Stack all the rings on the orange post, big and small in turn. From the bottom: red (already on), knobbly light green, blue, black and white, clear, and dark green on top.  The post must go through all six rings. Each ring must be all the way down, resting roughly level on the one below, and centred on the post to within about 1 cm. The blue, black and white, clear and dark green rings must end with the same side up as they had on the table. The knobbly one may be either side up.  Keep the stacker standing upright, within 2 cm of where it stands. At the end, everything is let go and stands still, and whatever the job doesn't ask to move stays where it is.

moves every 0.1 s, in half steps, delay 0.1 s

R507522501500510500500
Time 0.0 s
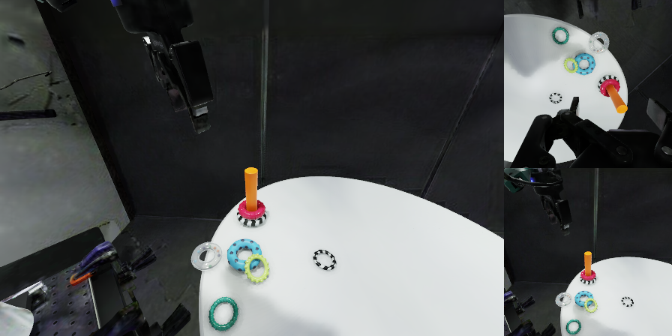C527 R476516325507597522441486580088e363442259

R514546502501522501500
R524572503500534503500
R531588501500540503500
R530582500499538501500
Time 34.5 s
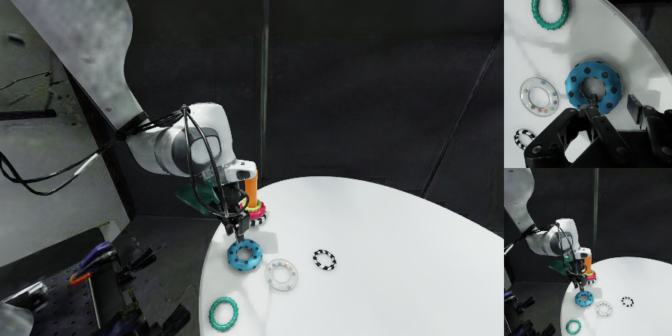C527 R487601344515598485431521570044e419449307

R507540504
R509536505
R507528504
R507526504
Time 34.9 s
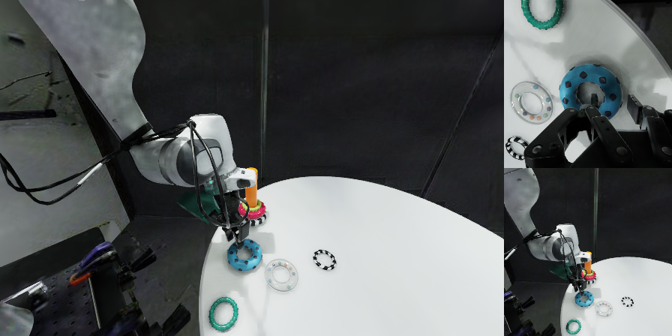C527 R487606343514598485431521569044e423452310

R506522505
R506522505
R506524505
R506524503
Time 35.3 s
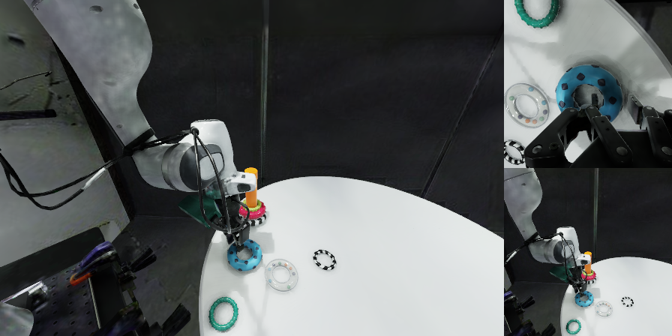C527 R487609344514598485431521569044e424454311

R506518503
R506512503
R506506503
R506504503
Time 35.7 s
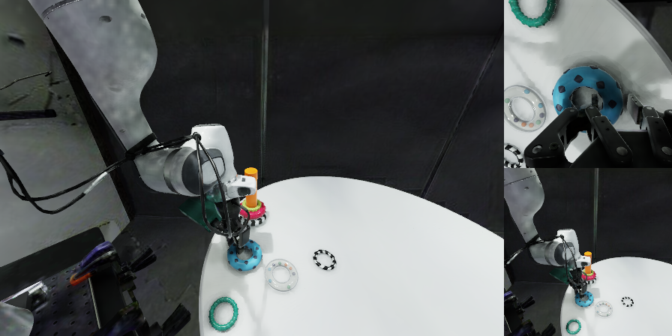C527 R487612344514598485431521569044e426455313

R504502504
R503502503
hold
hold
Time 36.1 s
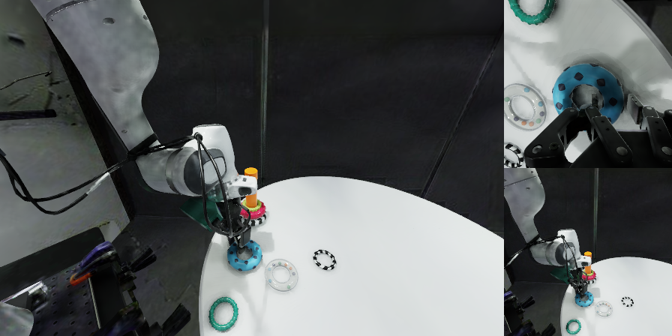C527 R488612344515598485432521570044e426456313

hold
hold
hold
R499500499500500500468
R499500499500500500468
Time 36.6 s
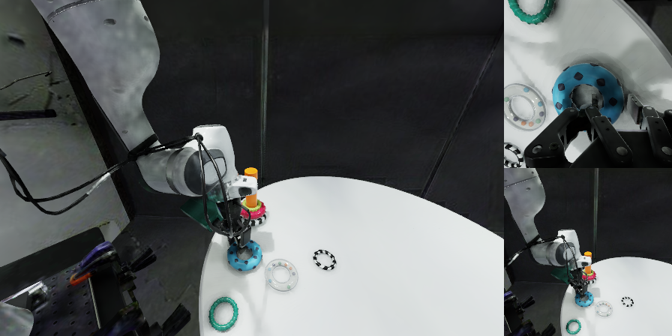C527 R488612344515598485432521570043e426456313

R499500499500500500471
R499500499500500500480
R499500499500500500484
R499500499500500500484
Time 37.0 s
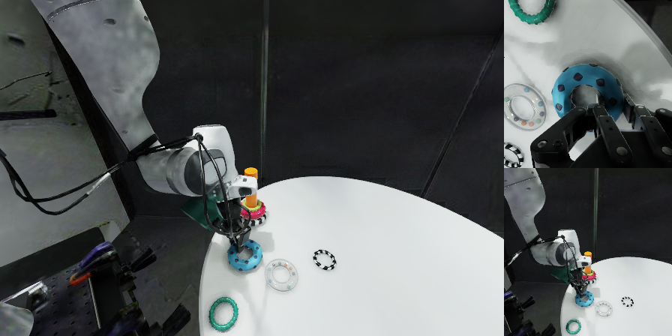C527 R488612344515598485432521570029e426456313

R499500499500500500484
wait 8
R499478499
R500458500
R516426488505498507490
R531398474509494511490
R547398456512490519490
R558408441515488522490
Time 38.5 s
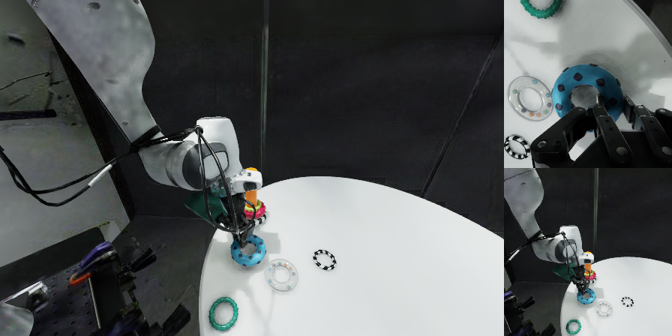C527 R492606344513598488431517570029e425453309

R560426438516486525490
R563454444517484526490
R565474451519482527490
R566490459521482527490
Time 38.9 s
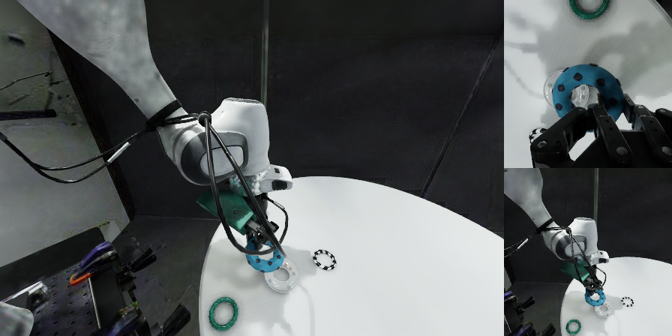C527 R502596333504600496427505568029e425450298

R569506465521482527490
R566516474520484526490
R561520482520486523490
R552518493520488520490
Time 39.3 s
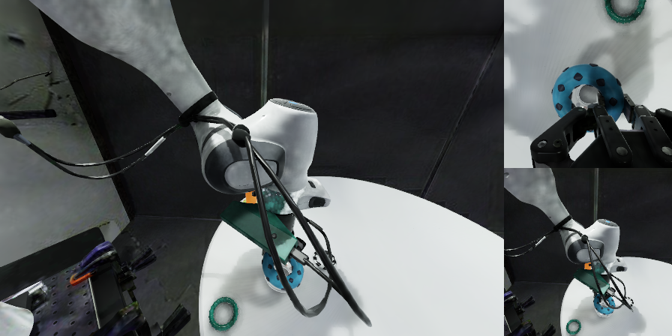C527 R512596324494600503423493563029e432453293

R540520503517490517490
R529520510515490513490
R521520513512492511490
R514514515512494511490
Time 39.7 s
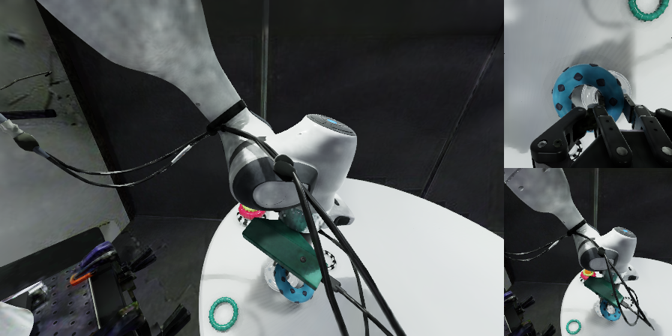C527 R517601321488599507421487560029e438459290

R508510515510494509490
R507508517510496506490
R504506517510496506490
R504508517510496506490
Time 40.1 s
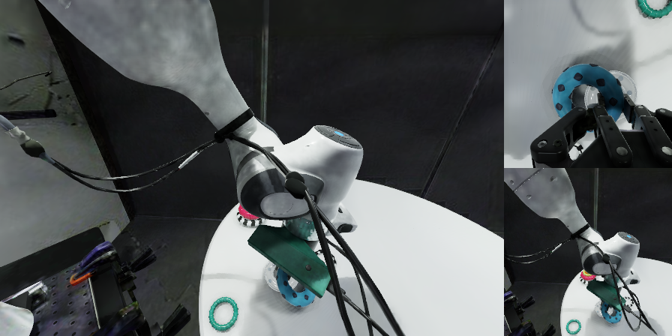C527 R518604321487599508421485559029e441462290

R505506515509496505490
R502506515509496505490
R501504514509496505490
R499504513509496505490
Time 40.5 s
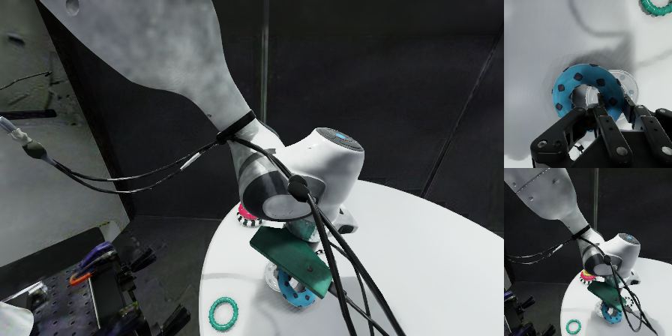C527 R519605321487599508421485559029e442462290

R498504514509498505490
R498504514509498505490
R498504511507498507490
R496502507506498505490
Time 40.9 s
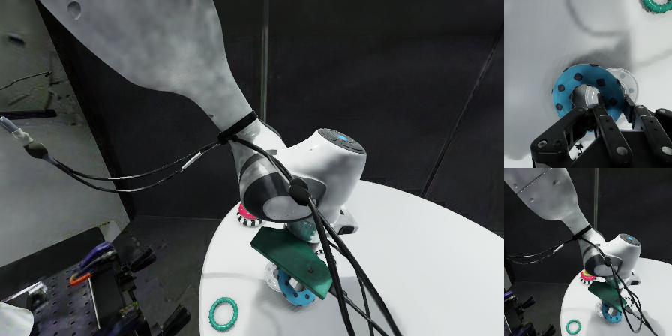C527 R519605322486599510421483558029e442463290

R496502504
R496502504
R496502504
R497502503
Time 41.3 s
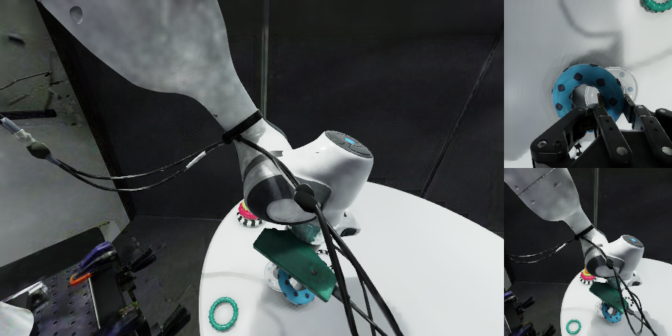C527 R519605323484598512420480557029e443463289

hold
hold
hold
R499502499499500499514
